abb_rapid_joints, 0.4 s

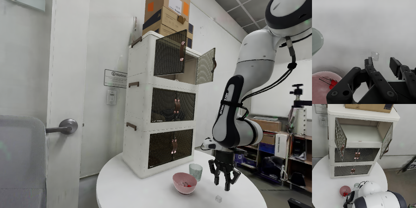R joints 6 30 -6 -145 19 175 -107, 422 -28 77, -1 1 -100, -100 0 1, 40. Camera 148 564 442, 82 -57 -2, -57 -82 7
MoveAbsJ [6.3,29.9,-5.8,-145.0,19.1,174.7,-107.5], vmax, fine, tool0;
g_MoveTo 40.2;

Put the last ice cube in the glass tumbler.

MoveAbsJ [6.0,31.5,-5.7,-143.7,19.2,175.2,-107.6], vmax, fine, tool0;
g_MoveTo 40.3;
